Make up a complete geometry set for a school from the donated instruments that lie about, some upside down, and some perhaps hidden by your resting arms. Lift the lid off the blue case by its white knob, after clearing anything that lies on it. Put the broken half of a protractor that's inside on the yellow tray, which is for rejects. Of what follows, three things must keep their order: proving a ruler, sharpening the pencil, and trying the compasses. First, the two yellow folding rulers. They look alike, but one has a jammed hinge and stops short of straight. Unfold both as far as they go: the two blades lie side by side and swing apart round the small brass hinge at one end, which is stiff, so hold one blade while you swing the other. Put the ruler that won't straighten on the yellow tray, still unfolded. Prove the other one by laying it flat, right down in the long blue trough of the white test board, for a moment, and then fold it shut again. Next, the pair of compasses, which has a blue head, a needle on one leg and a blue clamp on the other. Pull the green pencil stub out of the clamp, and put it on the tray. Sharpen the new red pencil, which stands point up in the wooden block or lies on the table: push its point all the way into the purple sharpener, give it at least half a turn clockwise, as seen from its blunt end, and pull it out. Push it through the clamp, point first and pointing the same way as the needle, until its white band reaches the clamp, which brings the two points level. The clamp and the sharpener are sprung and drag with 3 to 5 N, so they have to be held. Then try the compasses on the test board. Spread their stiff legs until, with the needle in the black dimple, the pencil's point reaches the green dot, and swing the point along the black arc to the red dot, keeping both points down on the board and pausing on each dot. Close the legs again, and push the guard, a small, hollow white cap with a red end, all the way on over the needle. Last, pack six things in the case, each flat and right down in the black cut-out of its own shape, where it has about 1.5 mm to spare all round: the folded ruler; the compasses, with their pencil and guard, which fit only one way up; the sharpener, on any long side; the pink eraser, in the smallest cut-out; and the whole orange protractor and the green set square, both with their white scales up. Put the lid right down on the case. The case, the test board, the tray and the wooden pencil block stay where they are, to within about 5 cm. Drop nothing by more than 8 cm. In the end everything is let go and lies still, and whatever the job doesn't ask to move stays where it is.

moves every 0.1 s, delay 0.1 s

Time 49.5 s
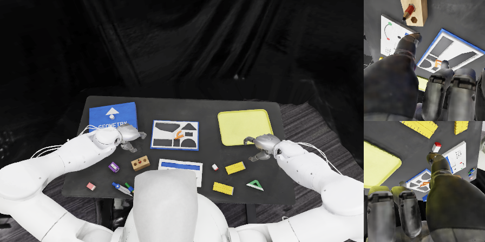C564 R582750328474596496513500401064e606645257 L444752338510599497539499592059e383657273

L499493484497492493500e487503482
L500498495499497497500e495502494
hold
hold
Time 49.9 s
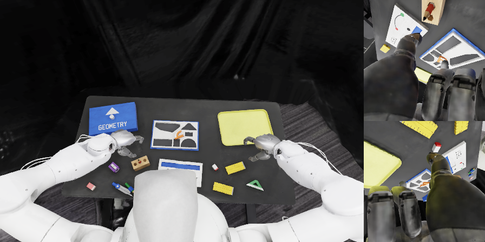C564 R582750328474596496513500401064e606645257 L444749332520598494530500595059e377658265

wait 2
R501500503500499499500e499500502
R502499510500498496500e496499508
R502499519500497493500e492498516
R499500528501496490500e488499524
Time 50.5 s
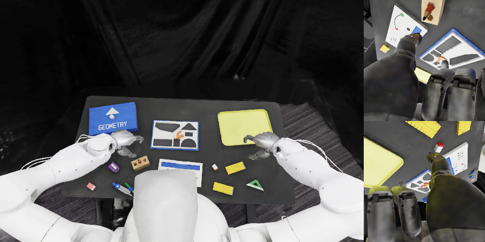C564 R582749331478597496515500401064e604645260 L444749332520598494530500596059e377658265

R492501536501494489500e484501530
R482503543501492489500e480506536
R469506547501492490500e476511539
R455511547501491492500e473517541
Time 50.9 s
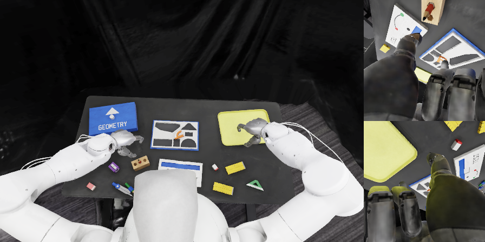C564 R576750348494600497524499403064e596647274 L444749332520598494530500596059e377658265

R441516544502491494500e470523541
R429520538501492497500e468529538
R421523531500492500500e467534534
R417525522500494503500e467537529
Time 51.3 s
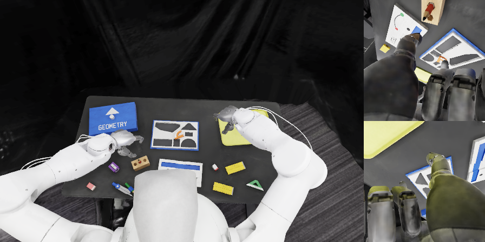C564 R548757366501600499537499407064e583658290 L444749332520598494530500596059e377658265

R418525512499496505500e468538522
R424523504498498506500e471537516
R433520499497499506500e474533511
R446516497497500505500e478528507
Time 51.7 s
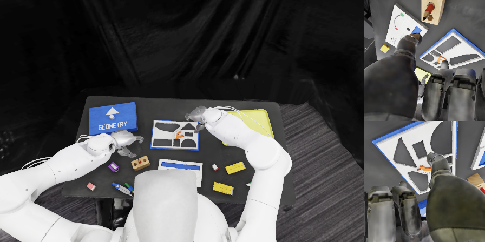C564 R513767370493600497541500409064e569673299 L444749332520598494530500596059e377658265

R462511496498501504500e484520504
R479507497e491511502
R493503499e497505501
hold
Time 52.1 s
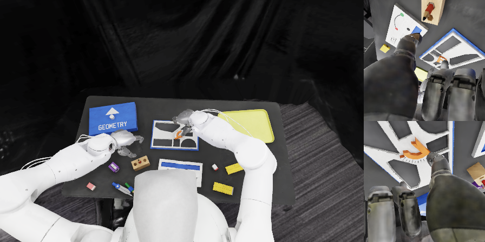C564 R499771368488599494541500409064e563681300 L444749332520598494530500596059e377658265

hold
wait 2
R501504499
R502508498499499500500
R502509498
